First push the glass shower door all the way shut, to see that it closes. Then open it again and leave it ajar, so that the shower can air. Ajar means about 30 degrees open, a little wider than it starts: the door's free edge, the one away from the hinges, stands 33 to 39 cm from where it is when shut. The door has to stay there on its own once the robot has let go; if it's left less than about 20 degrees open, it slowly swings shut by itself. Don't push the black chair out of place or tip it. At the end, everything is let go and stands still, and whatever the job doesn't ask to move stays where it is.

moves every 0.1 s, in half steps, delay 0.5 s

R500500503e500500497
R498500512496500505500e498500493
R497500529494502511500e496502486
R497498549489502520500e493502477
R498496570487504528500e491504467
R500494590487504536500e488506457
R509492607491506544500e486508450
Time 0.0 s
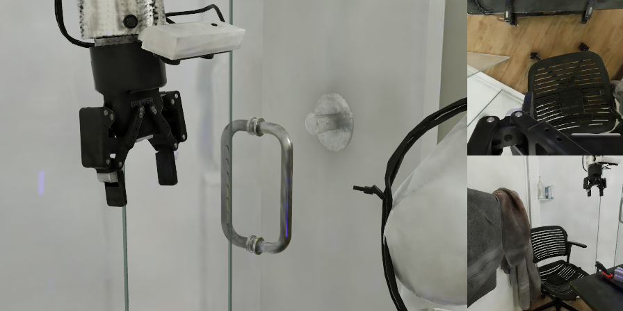C512 R478553430509600498451503413088e580470383

R519486623497508549500e483510445
R534480640504512552500e479512440
R553472651513514554500e476514434
R574464660523516554500e471516433
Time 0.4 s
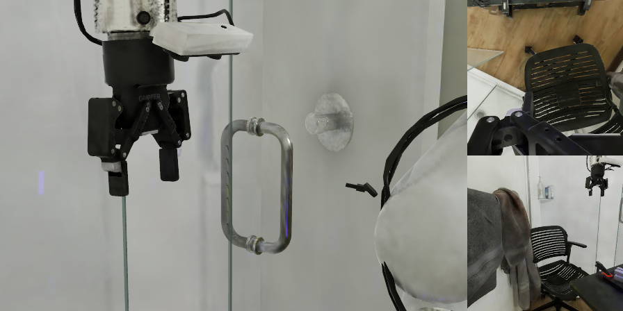C512 R477552439499600493449493414088e578470380

R599460661531520551500e467516432
R621458659539524544500e461518433
R642456650544526538500e458518438
R656456635547528530500e454516442
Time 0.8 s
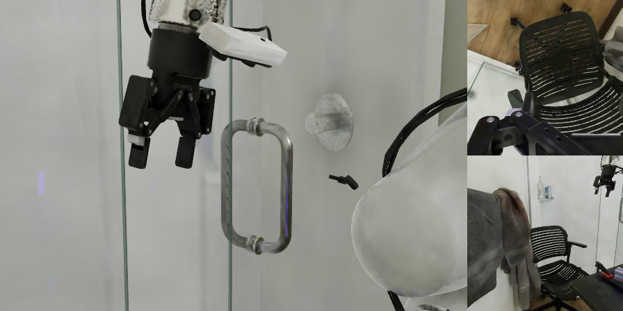C512 R481550460475597492447480417088e573470374

R663458616549528522500e453516447
R664462596546528514500e454516452
R654468573542526508500e456514459
R637472553537524504500e461514466
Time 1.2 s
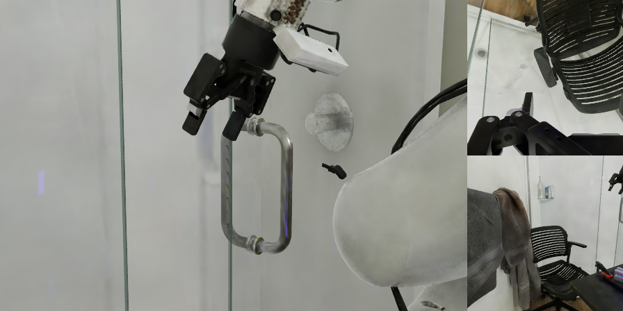C512 R497544486453588511442479421088e567471367

R611478535530518501500e469512472
R575486519523512500500e478510477
R541490507514506501500e488508483
R519494502510504500500
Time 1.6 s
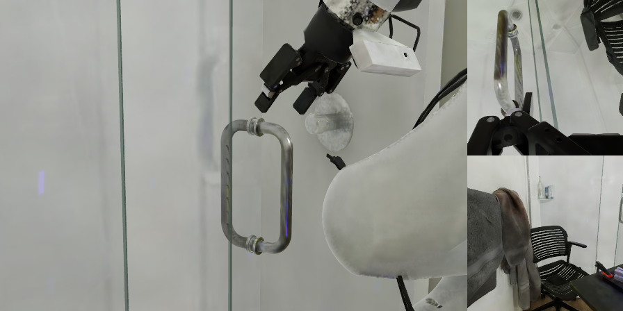C512 R522538504449578537432490427088e561473362

R508496499507502501500
R507496498506500499500
R505496497506500499500
R505496497506500499500
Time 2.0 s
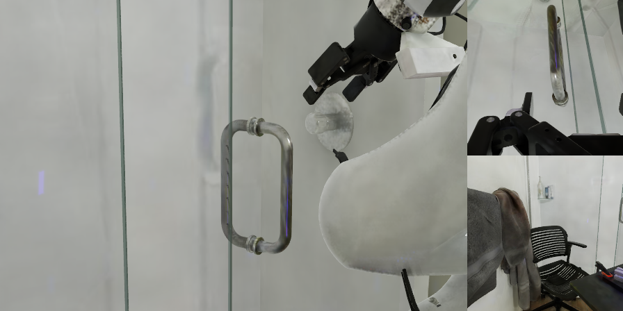C512 R536536509452573549426497433088e557473359

R505496497506500499500
R505496497506500499500
R505496497506500499500
R505498497
R503500497
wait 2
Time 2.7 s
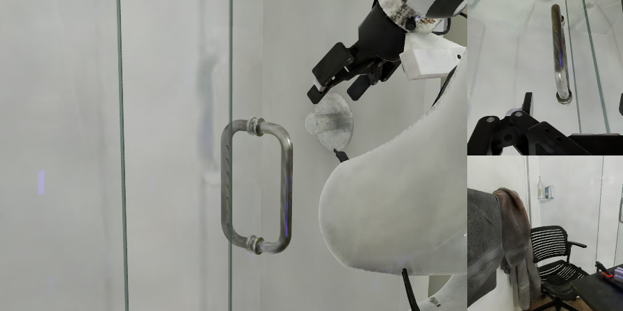C512 R536536509452572550426497433088e556473359

hold
hold
hold
R490508515500496500500
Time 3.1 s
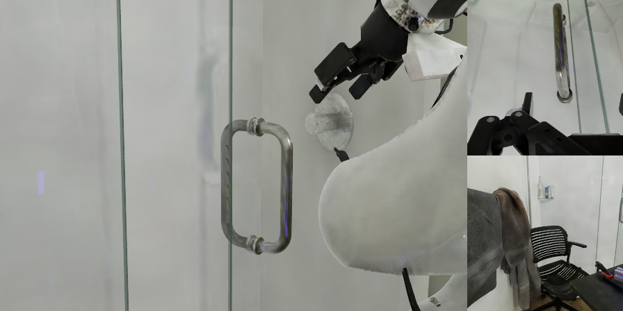C512 R537535508452571551426499433088e556474358

R481516531500492500500
R466532552500484500500
R452544569500480500500
R455542572497480500500
R451548576497478500500
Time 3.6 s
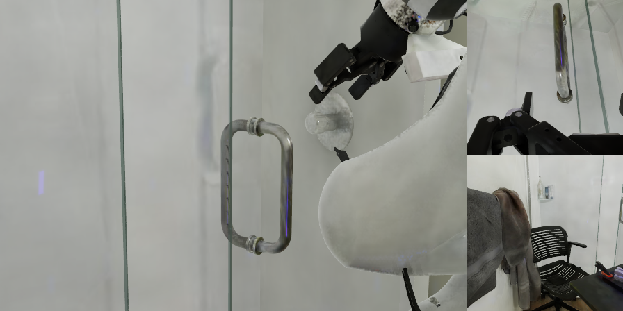C512 R536536509452571551426499432088e557473360

R453550578497478500500
R455546572497480500500
R460544566497484500500
R464538558497488500500
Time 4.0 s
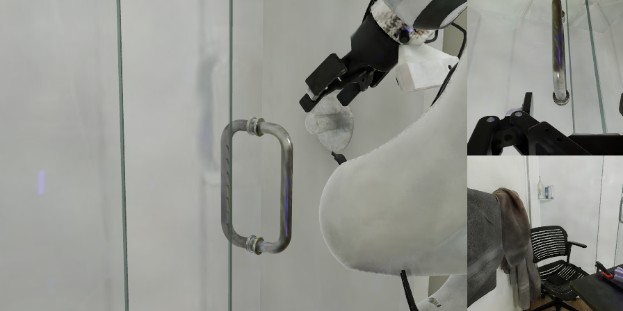C512 R530541514448570548432500426088e558470368

R468532549498490499500
R473526543498492499500
R477522538
R484514533
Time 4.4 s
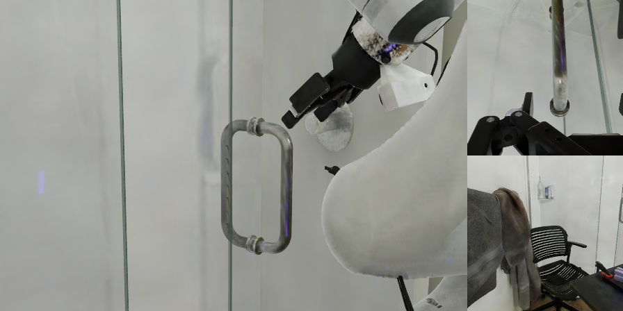C512 R525547520444571543439499421088e559466379

R485512529
R486510527
R484512526
R486510524
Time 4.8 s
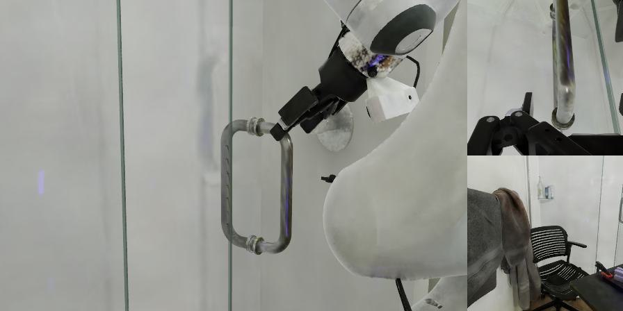C512 R521552524443571540442499419088e558465388

R486508524500500500460
R486506524500500500460
R487502523500500500460
R488502521500498500460
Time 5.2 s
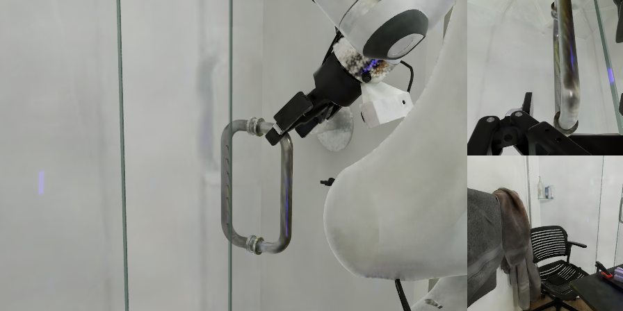C512 R519554525442571540442499419088e558464390

R491500521500498500460
R492500519500498500460
R493502518500498500460
R492502517499498502467
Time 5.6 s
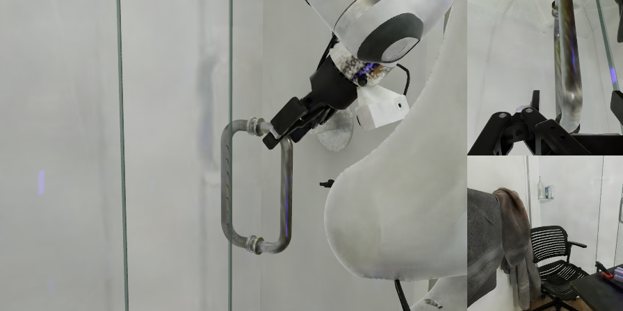C512 R518555526443571541442499419064e557464391

R487502513499498502477
R487502510499498502479
R487502510497498500479
R487502510497498500479
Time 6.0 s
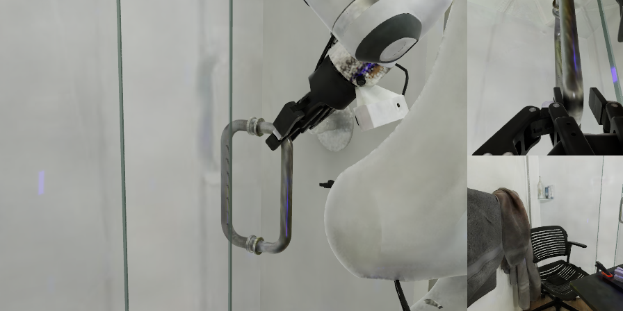C512 R519555527443571542441500419022e557464392

R487502510
R487502510
R487502510
R487502510
R488502508
R491502508
R496502505
hold
R506502499
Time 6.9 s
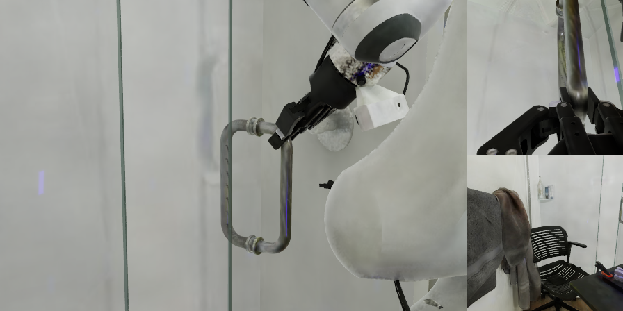C512 R518555528443571541441500419021e557464393

R508502499
R510502498
R510502498
R510502498
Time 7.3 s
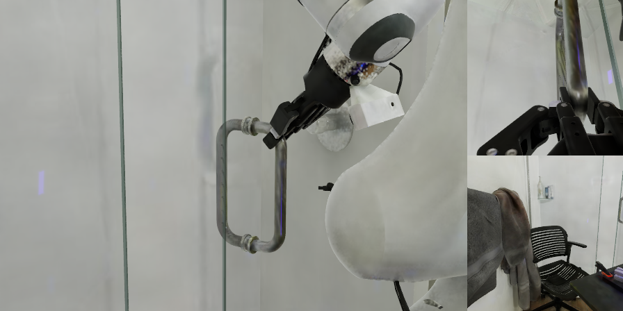C512 R516555529443571541442500419021e557464394

R510502498
R510502498
R510502498
R492502509499504502490
R477502520499506502490
R451502535499512502490
R429502553500518500490
R420502559500520500490
R410502571500522500490
R406502576500522500490
R406502579500522503490
R428502560500518503490
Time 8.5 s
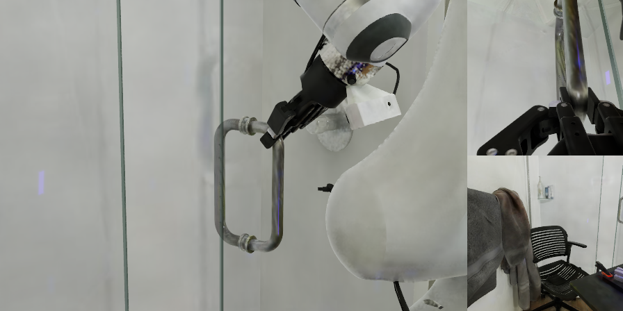C512 R513555531444571542440499420021e555464398

R431502563500518503490
R432502566502518501490
R428502570502520501490
R442502556502516501490
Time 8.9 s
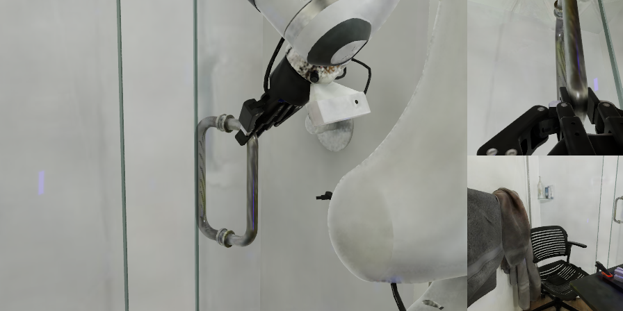C512 R501555540448572547432499426021e551464405

R439502564500518500490
R436504570500518500490
R431504576500520500490
R444504563503518500490
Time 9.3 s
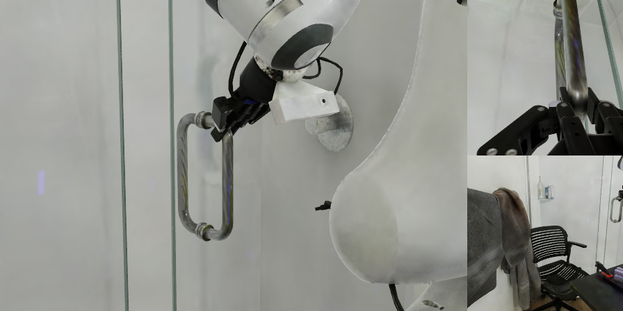C512 R493555547451571550428499431021e546465412

R446504564503518500490
R451504561503516500490
R455504556503514500490
R462504547502512501490
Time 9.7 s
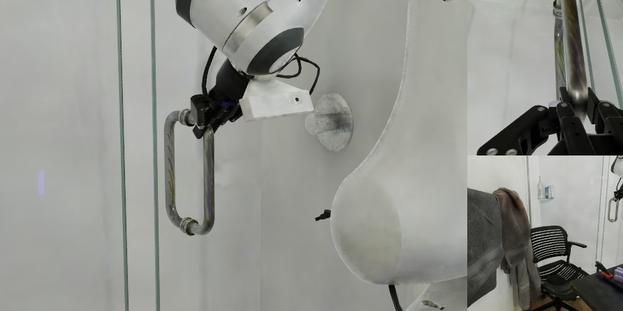C512 R484555556455572553422499437021e541468420

R467504541502510501490
R474504536503510500490
R479504529503508500490
R482504526503508500490
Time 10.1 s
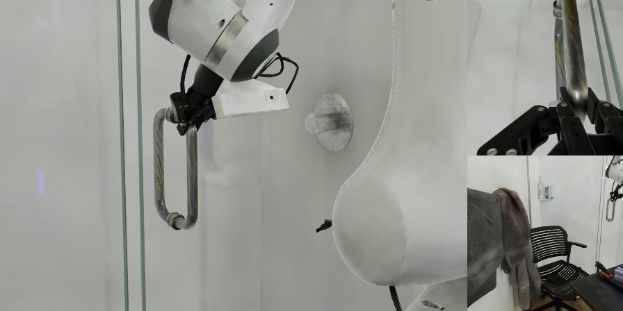C512 R478555563459572556419499442021e537470426

R484504523503506500490
R485504519503506500490
R486504517503506500490
R485504519503506500490
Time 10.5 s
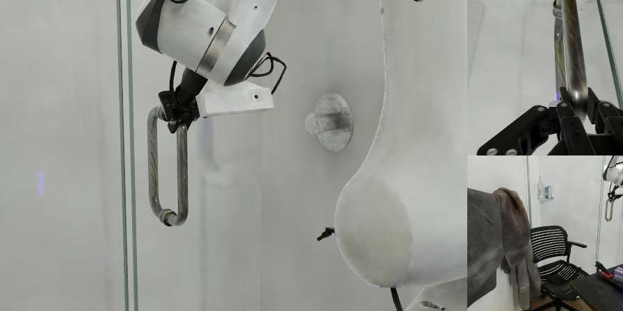C512 R475555568461572558417499445021e534472430

R487504516
R490504512
R490504512
R490504512
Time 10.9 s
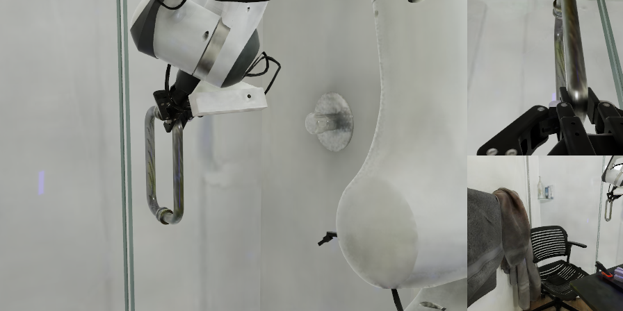C512 R473555570462572558416499446021e532474432

R490504512
R490504512
R490504512
R490504512
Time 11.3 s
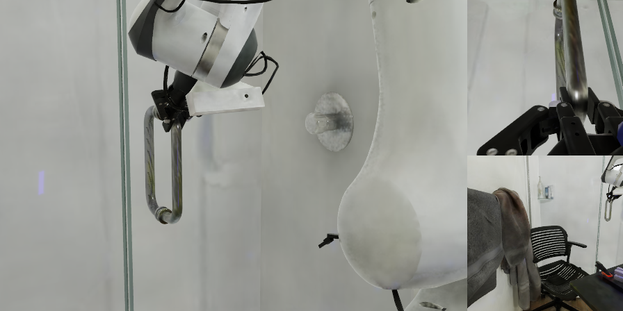C512 R473555571463572559415499447021e532474432

R490504512
R490504512
R490504512
R490504512
R490504512
R490504512
R501502498502500501490
R511502483502498501490
R530502460502492501490
R549502436502486501490
R555502429501486498490
R570502413500484497490
R582502401500482497490
R587502398500480497490
R594502396500478497490
R598502397500478497490
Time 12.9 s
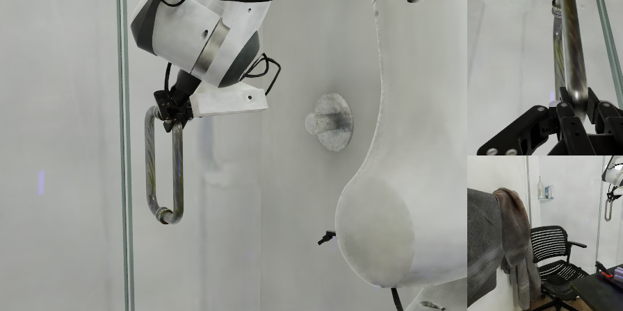C512 R474555568459571558417498444021e534473430

R596502403501480496490
R599502405503480497490
R601502409503482497490
R599502415504482498490
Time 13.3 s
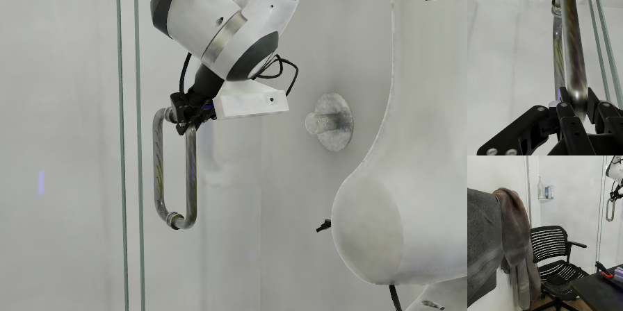C512 R483555557454571553423498436021e540468422

R600502416504482498490
R602502421504482498490
R601502425504484498490
R603502429504484498490
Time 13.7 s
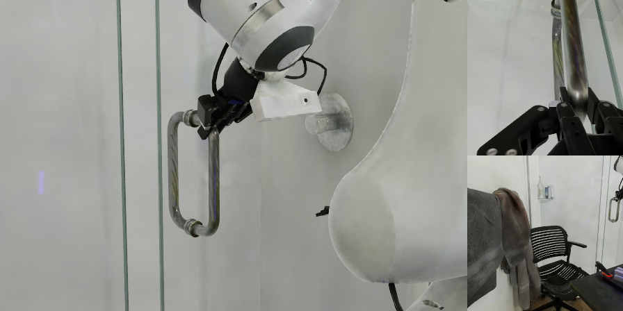C512 R494555546449572548430497429021e546465412

R605502430504484498490
R604502435504484498490
R604502437504484498490
R601502445504486495490
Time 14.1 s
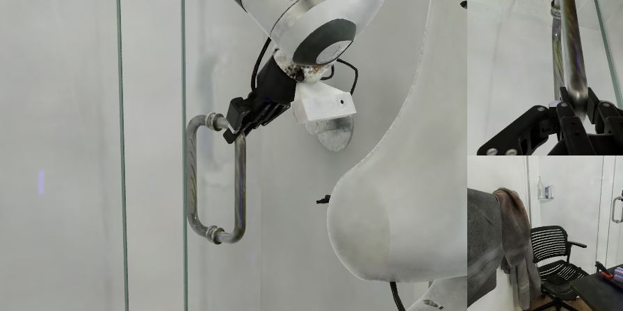C512 R503555538445571543436497423021e551464404

R593502451504488495490
R576502463504492495490
R564502472505494497490
R553502479505496497490
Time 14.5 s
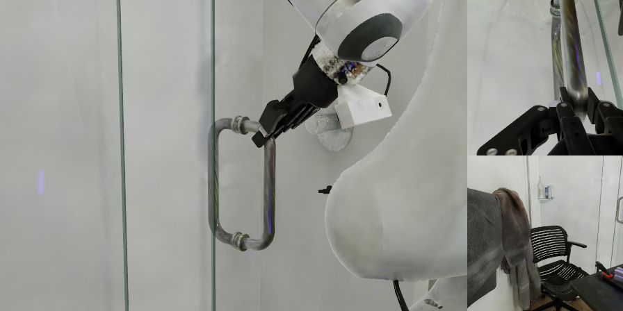C512 R517555528440570537445496417021e556464396

R545502482504496495490
R540502486504498495490
R536502488504498495490
R534502489504498495490
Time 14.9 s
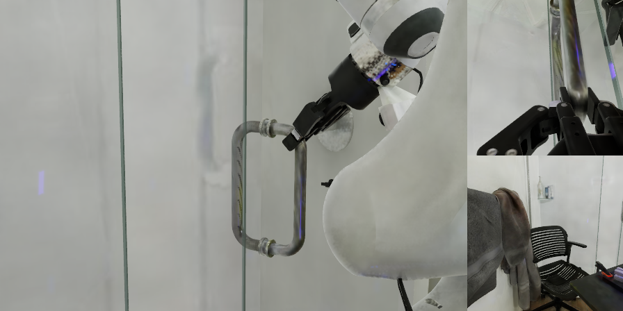C512 R526555523437570533450496414021e558464392

R534502489504498495490
R534502489504498495490
R533502491504498495490
R529502493504498495490
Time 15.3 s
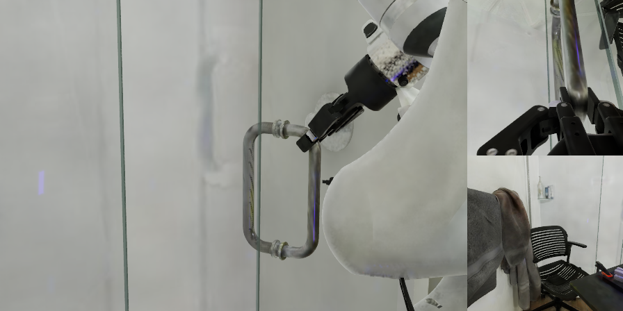C512 R530555521436570532452496412021e559464390

R525502494504500495490
R520502498504500495490
R517502498504502495490
R514502498504502495490
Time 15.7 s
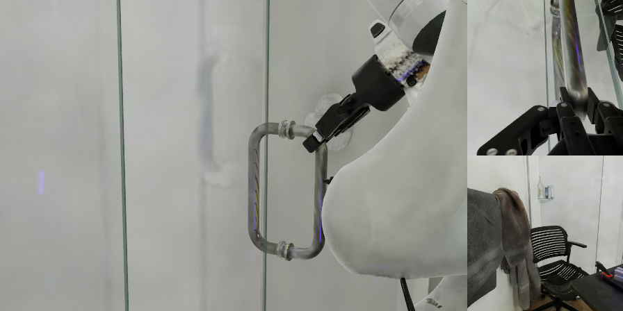C512 R532555520436570531453496412021e560464390

R514502498504502495490
R514502498504502495490
R514502498504502495490
R514502498504502495490
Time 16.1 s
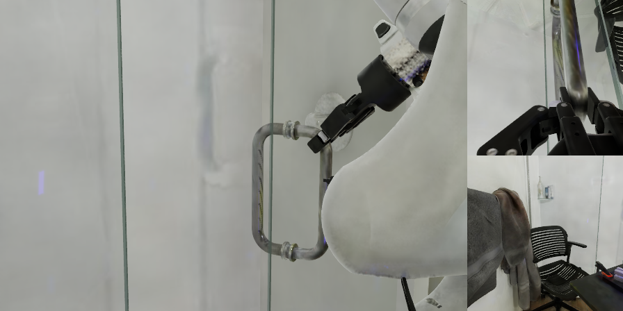C512 R533555519436570531454496411021e560464389

R514502498504502495490
R513502500504502495490
R509502502
R505502504
R501502506
R498502506
R498502506
R498502506
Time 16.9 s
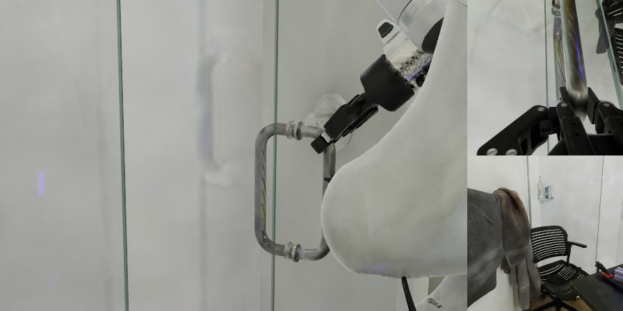C512 R535555519437571531453497412021e559464388

R498502506
R498502506
R498502506
R498502506
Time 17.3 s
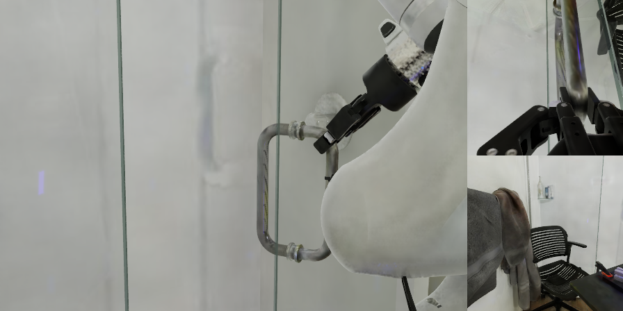C512 R535555519437571532453498412021e559465388

R498502506500500500523
R498502506500500500523
R498502506500500500523
R489500501499496502515
R481500495497494503505
R480498497497494503500
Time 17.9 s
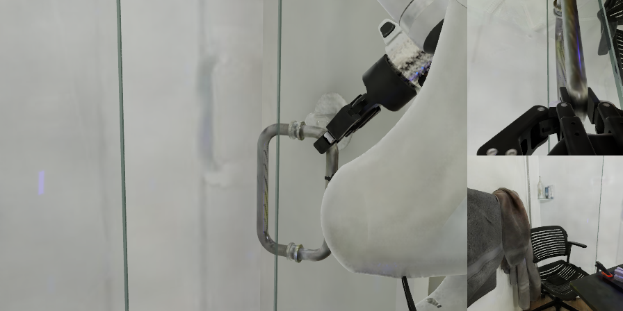C512 R536555519438571533452499412025e559465388

R480498497497494503500
R480498497497496503500
R480498497497496503500
R480498497497496503500
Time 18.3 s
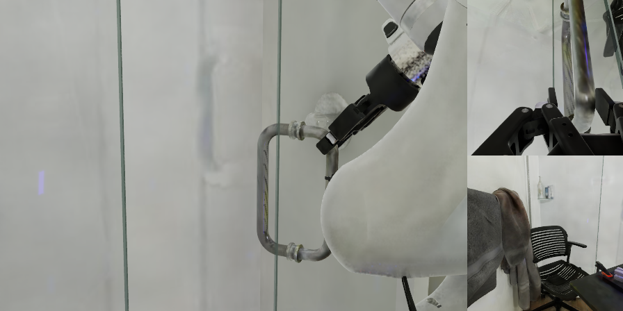C512 R537555520439571535451500413044e559465388

R480498497497496503500
R480498497497496503500
R492486491497496503540
R503476487497496503540
R526454477497498503540
R543432468498498506531
R556418463498500506521
R558412459498500506512
R547424464496502505500
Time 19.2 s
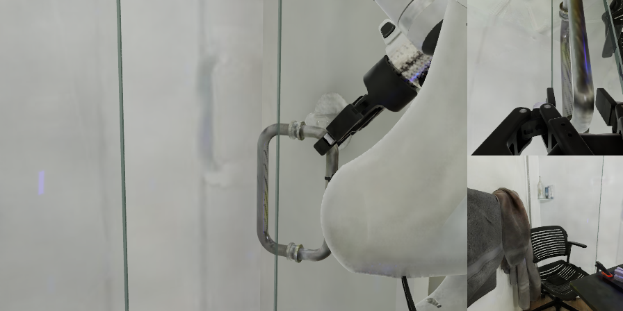C512 R537555520439572534452501412057e559465387

R535436469496502505500
R518458478495502506500
R507474482493500505500
R502484488493500505500
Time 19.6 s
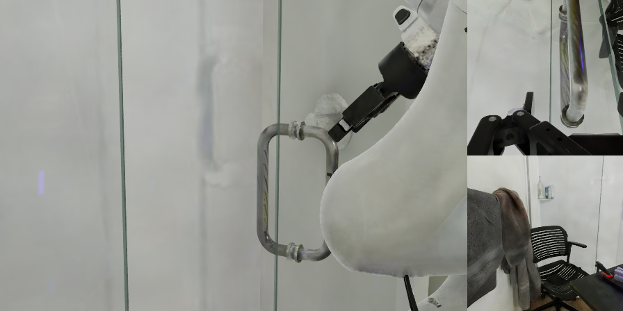C512 R545546516439572534454502411088e560466382

R500488490495500503500
R502486491495500503500
R502486491495500503500
R502486491495500503500
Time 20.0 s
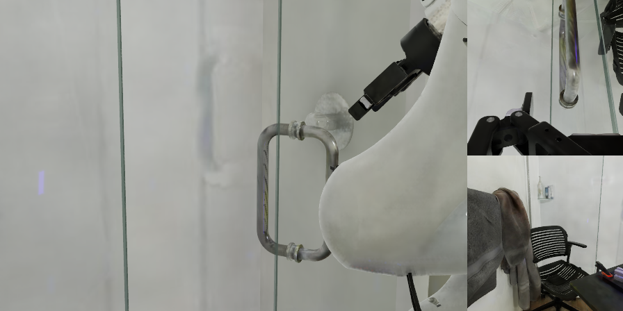C512 R548541514438571534453502412088e560466378

R501486493495500503500
R501486493495500503500
R501488493
R502490494
R502490494
R502490494
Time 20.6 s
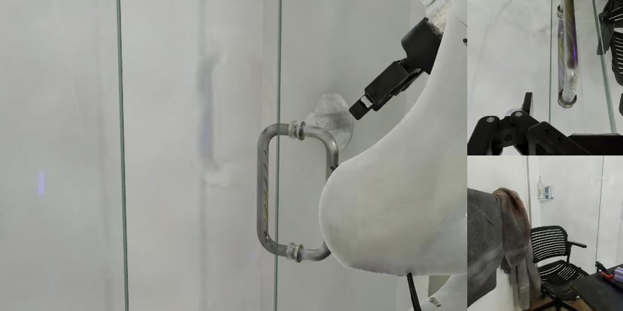C512 R548541513438571533454501411088e560466378

R501490496
R501492496
R501492496
R501494496
R501494496
R501494496
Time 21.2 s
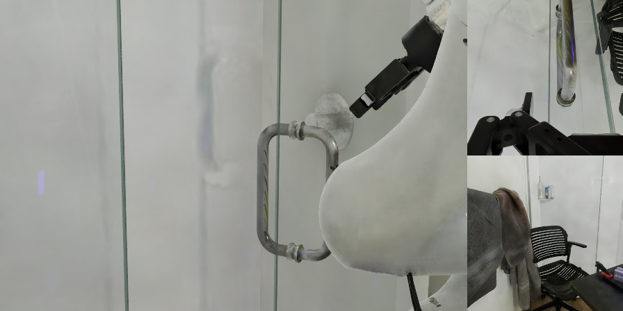C512 R548541513438571533454501411088e560466378

R501494496
R500494497
R500496497
hold
hold
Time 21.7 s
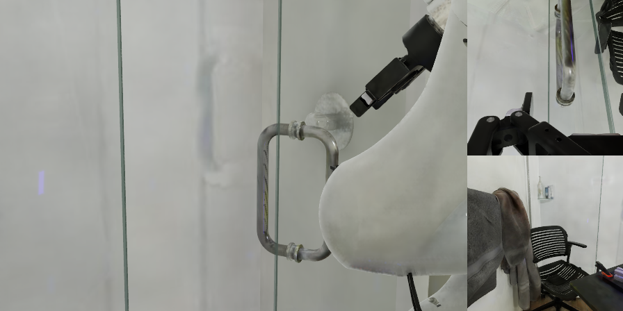C512 R548540513438571532454500411088e560466378

hold
hold
hold
hold
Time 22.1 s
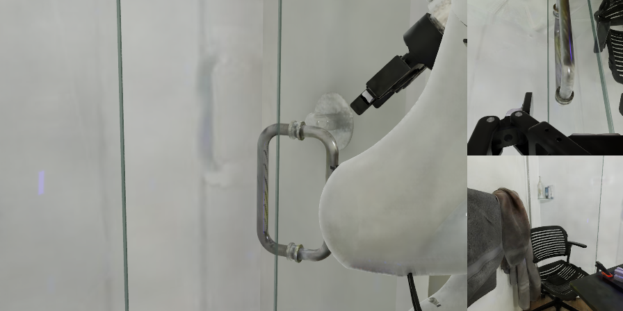C512 R548540512437571532453499412088e560467378

hold
hold
hold
hold
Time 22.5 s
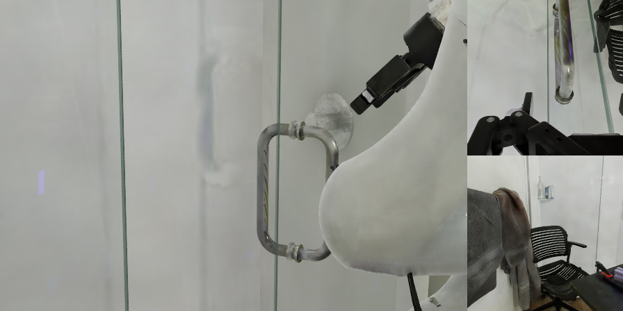C512 R548540512437571532453499412088e560467378

hold
hold
hold
hold
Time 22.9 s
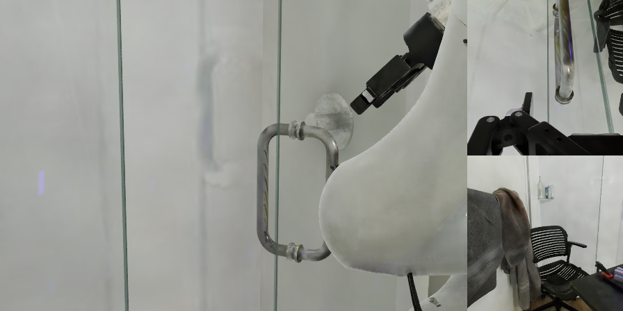C512 R548540512437571532453499412088e560467378

done
